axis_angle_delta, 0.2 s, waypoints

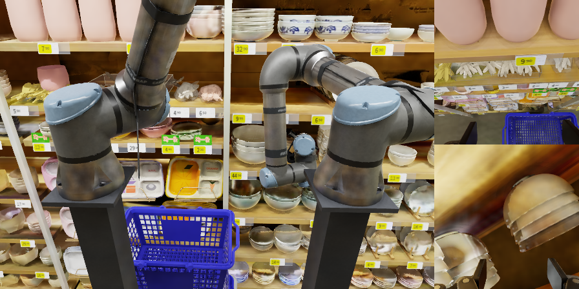R 634 -374 -160, 90 -24 -35, 39 80 45, 66. L 371 363 440, 49 2 -87, -2 -100 -3, 88. Camera -575 -18 399, 90 3 -44, 3 -100 0

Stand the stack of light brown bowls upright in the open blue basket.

right position: 0.4 0.0 0.3; rotation: 0.36 -0.89 -0.27 0.3; gripper: 6.6
left gripper: 8.8
